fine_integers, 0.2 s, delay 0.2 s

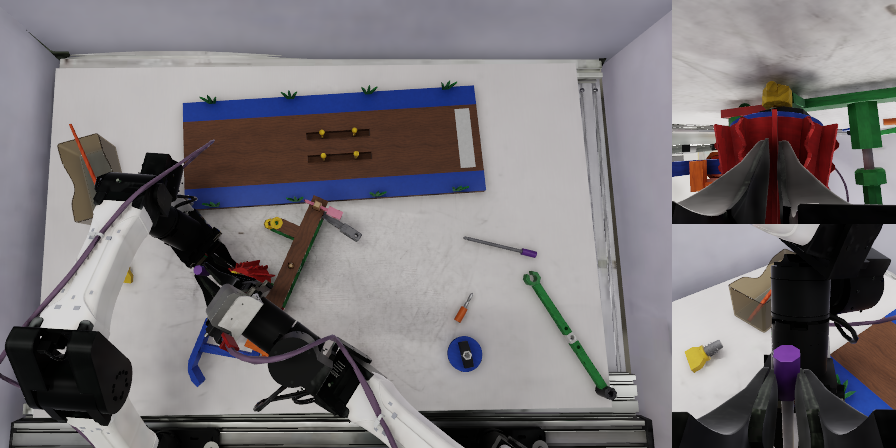R 319 176 225, 59 81 2, 81 -59 5, 12. L 340 183 53, -29 -42 -86, 75 -66 6, 3. Camera 310 -6 841, 13 -1 -99, 0 -100 1
31934,17642,22522,-16281,-8772,-16991,1222,33983,18284,5251,25504,11278,-6600,271

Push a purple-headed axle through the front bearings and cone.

31822,17350,19482,-16689,-9227,-16539,0,33983,18284,5251,25503,11275,-6591,0
